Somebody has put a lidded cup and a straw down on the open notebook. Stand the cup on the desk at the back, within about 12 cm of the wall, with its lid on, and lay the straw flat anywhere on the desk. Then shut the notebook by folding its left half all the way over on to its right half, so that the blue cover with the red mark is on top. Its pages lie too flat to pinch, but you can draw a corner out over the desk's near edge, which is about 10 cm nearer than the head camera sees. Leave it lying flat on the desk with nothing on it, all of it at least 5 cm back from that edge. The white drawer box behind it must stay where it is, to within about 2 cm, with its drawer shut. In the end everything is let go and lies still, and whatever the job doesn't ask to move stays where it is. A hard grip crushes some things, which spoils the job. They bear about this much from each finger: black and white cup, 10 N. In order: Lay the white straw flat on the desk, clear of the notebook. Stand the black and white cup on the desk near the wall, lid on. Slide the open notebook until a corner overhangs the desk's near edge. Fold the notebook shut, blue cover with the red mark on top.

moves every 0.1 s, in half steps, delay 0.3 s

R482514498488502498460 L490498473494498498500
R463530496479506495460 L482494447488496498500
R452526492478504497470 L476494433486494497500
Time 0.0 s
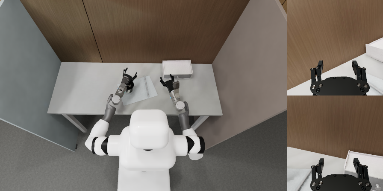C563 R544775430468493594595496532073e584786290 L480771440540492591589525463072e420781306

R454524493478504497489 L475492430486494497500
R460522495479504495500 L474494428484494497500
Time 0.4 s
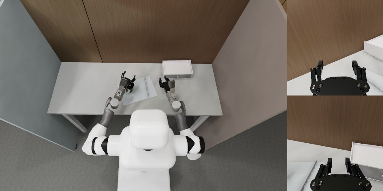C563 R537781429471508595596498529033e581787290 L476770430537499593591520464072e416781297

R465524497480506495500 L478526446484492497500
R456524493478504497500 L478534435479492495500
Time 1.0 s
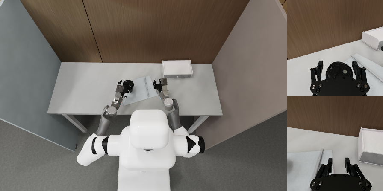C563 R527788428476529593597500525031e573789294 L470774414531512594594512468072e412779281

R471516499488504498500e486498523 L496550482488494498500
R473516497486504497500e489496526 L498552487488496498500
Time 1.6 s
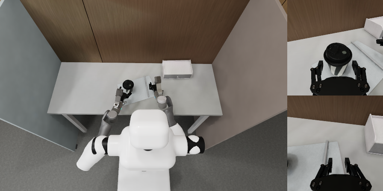C563 R519795427482546587598500520031e565789300 L468788408526524593596505472072e413779275

R484510499492502499500e503494522 L500528494494498498500
R485512499492502497500 L499524496494498498500
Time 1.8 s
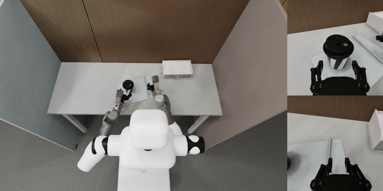C563 R516797426483551584598500519031e562788303 L467794407525528593596503473072e415779274

R485512499492502497500 L499524496494498498500
R486510497492500497500e502494520 L499520496
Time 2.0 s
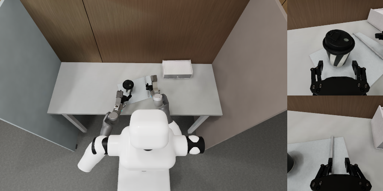C563 R514798426484554583598501519031e560788304 L467797407524530592597502474072e415780273

R488508498492500497500e511494523 L501520496496498501500
R492508499494502498500 L501518496
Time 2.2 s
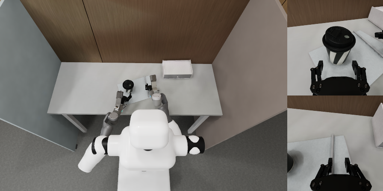C563 R513799426485556581598500518031e560788306 L467799407524531592597501475072e416780273

R490508499494502498500 L501516498496498499500
R490508499e507494517 L499514497
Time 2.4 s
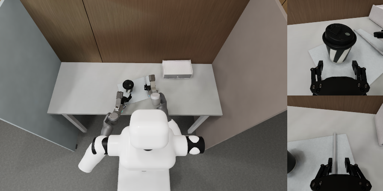C563 R512800426485558580598501517031e559787308 L467801406523532592597501475072e416780273

R494502500e516496516 L501508498
L501504498
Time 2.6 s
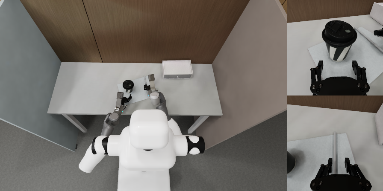C563 R511801426487560579599500517031e559787309 L467803406523533592597501476072e416780273

hold
hold
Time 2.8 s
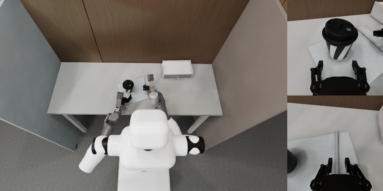C563 R510801425487561578599501516031e559786310 L467804406522534591597500476072e417780273

hold
R495520515 L507508517
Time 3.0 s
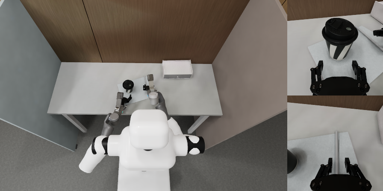C563 R510801425487561578599500516031e560786311 L467804406522534591597500476072e417780273

R488538528498502499500 L514514534
R490542524 L519516551
R488534517500502500500e516492522 L523518556
R493530508e525494519 L519516549
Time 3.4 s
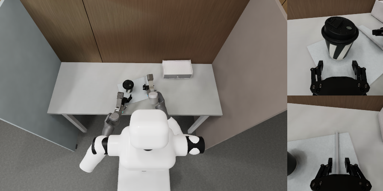C563 R509803427487561578599500516031e560786312 L468806408522534591597500476072e418781274

R503530503 L514510541
R500518500 L509508535
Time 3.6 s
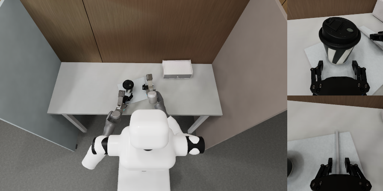C563 R508807430488561578599501515031e560785314 L470808412522534591597500476072e420783279

R501508498 L508506532
R501504498498500499495 L506502519500500500495
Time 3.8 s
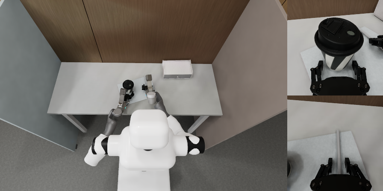C563 R507810430488561578599500515031e563785316 L471809417522534591597500476072e422784283

R501504498498500499495e511496506 L504498508500500500495
R501504498498500499495e511498506 L501498503500500500495
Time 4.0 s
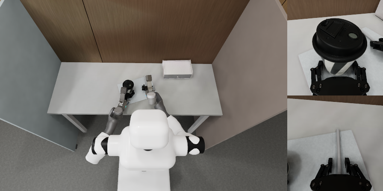C563 R507811431488561578599500515031e563784316 L472811420522534591597500476072e424785286

R501504498501498498495
R501504498500500500495
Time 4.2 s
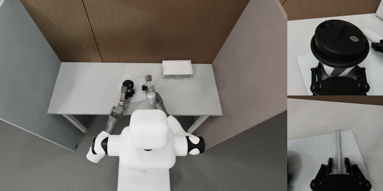C563 R507811431488561578599501515029e563784316 L473811422522534591597500476070e424785287

R501502498500500500495
R501502498498500499495
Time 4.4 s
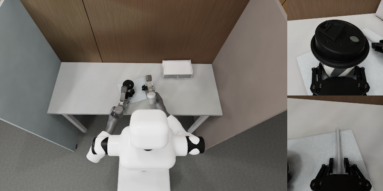C563 R507811431488561578599500515026e564784317 L473811422522534591597500476067e424785287

R501502498500500500495
R502502501500500500495
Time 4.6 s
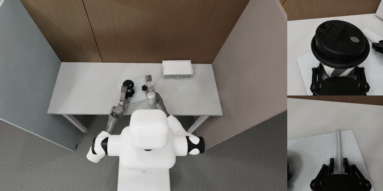C563 R507811430488561578599500515023e564784316 L473811422522534591597500476066e424785288

R502502501500500500495
R500500500500500500495
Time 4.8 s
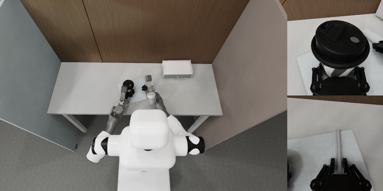C563 R507811430488561578599500515020e564784317 L473811422522534591597500476066e424785288

R500500500500500500495
R500500500500500500495
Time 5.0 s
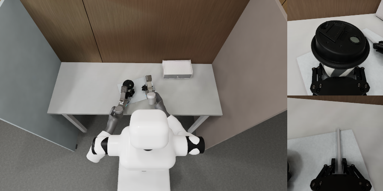C563 R507811430488561578599500515017e565784317 L473811422522534591597500476066e424785288

R500500500500500500495
R500500500500500500495
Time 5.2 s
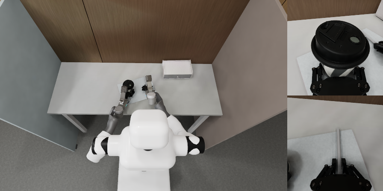C563 R507811430488561578599500515014e565784317 L473811422522534591597500476066e424785288

hold
hold
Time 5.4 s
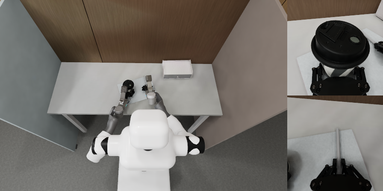C563 R507812430488561578599500515010e565784317 L473811422522534591597500476066e424785288

hold
R500486500 L500488500
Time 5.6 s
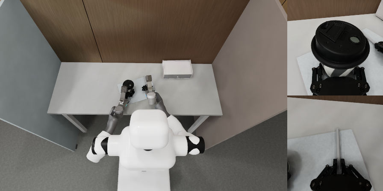C563 R507812430488561578599500515009e565784317 L473811422522534591597500476066e424785288

R500472500 L500474500
R499460504 L499464502
R496454505 L497462501
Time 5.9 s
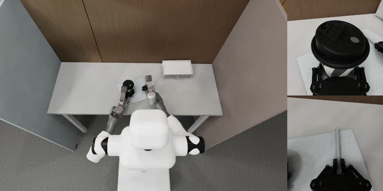C563 R508812430488562578599500515009e565784317 L473811422522535591597500476066e424785288

R497468503e506494515 L497476501
R497484503e511494512 L499488502
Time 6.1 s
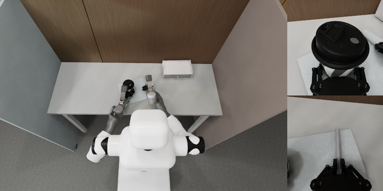C563 R508810430489562577599499515009e564784317 L473808422522535591597500476066e424785288

R499492504
R497494503
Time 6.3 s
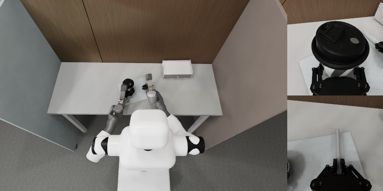C563 R508806430488562577599500515009e564784318 L473805422522535591597500476066e424785288

R497494501
R497494501
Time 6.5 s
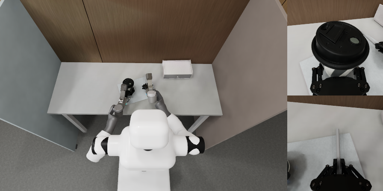C563 R508805430488562578599500515009e565783318 L473804422522534591597500476066e424785288

R497496501
R497496501
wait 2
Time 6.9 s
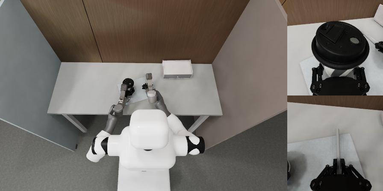C563 R508805430488562578599500515009e565783319 L473804422522534591597500476066e424785288

hold
R520500492 L503502522
R540502482 L507502547500502500500
R561508474 L514502564
R565508471 L514502572500504500500
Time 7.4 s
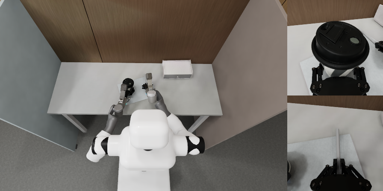C563 R508804430488561578599500515009e566783318 L473804423522534591597500477066e424785289

R564506473 L514502570
R565506471 L512500572
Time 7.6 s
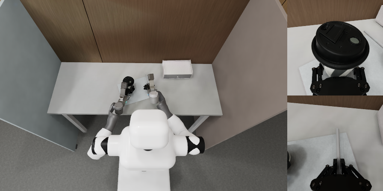C563 R512805428488561578599500515009e569784316 L473805428522534591597500476066e425785294

R567506472e564494467 L515502573500502500500
R567506472e564490467 L515502573
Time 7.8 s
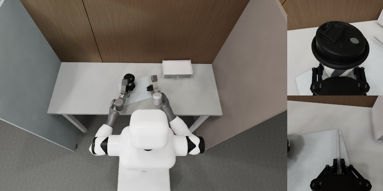C563 R519805425488561578599500515009e574785312 L474805435524535591597500475066e427785300

R567504472 L515500573500504500500
R565504469 L517502573
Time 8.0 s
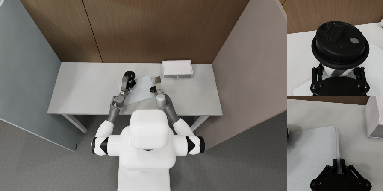C563 R525806423488561578599501515009e580784309 L475805442524535591597500475066e430784307

R567504470 L513502574
R568506472 L515504573500502500500
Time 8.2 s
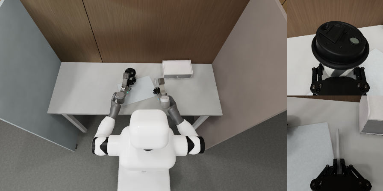C563 R531806420488561578599500515009e586783306 L476806449525535590596500474066e432783313

R568510472 L515506573500504500500
R551508479 L512504553
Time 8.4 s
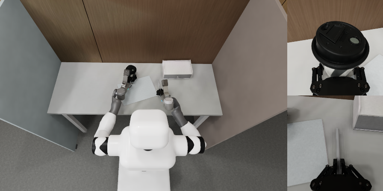C563 R537806417488561578599500515009e592782302 L478806456525535590596500473066e434780320

R540516482 L508514545
R538524481 L510526546
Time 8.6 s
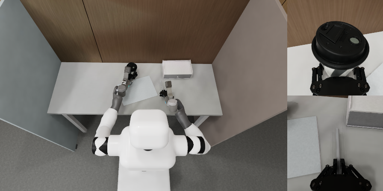C563 R544807414488561578599500515009e597780298 L479807464526535590596500472066e437777327

R535530484 L510526533
R522524493 L506520519
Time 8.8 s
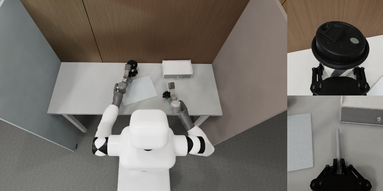C563 R548808412488561578599500515009e601778294 L480807469527534590596500472066e440774332

R510514497 L504514506
R505508497 L504508501
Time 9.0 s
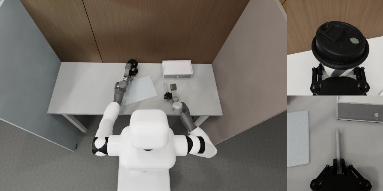C563 R552810410488561578599501515009e603777292 L480810473527534590596500472066e443771336

R503504499500500500517 L504504499500502500506
R503502499500500500517 L504502499500502500506
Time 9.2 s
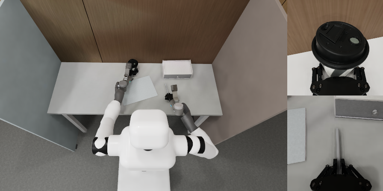C563 R553812410488561578599501515009e604776291 L480811475527534590596500472066e445769338

R504502499499500497513 L504502499
R504502499 L505502497
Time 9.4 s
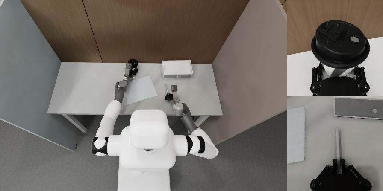C563 R553812410488561578599501515010e604776290 L480812475527535590596500472067e445769339

L504500499
L503500499
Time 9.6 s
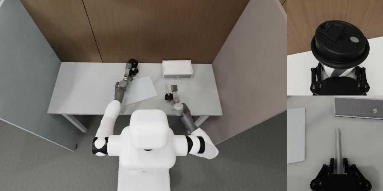C563 R553812410488561578599501515023e604776290 L480812475527534590596500471071e445769339

hold
R502482501 L494494479
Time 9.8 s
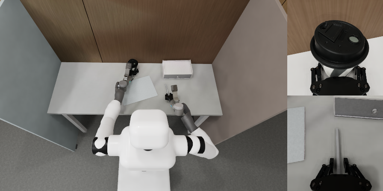C563 R553812410488561578599500515025e604776290 L481811475527534590596500471072e445769339

R504464499 L488488460
R518442502501500503540 L483486446
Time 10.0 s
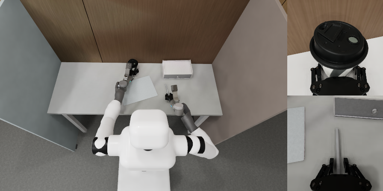C563 R553812410488561578599500515025e604776290 L481811475527534590596500471072e445769339

R537434504503500503540 L481482439e446534442
R532450505504502501535 L486486455e457520458
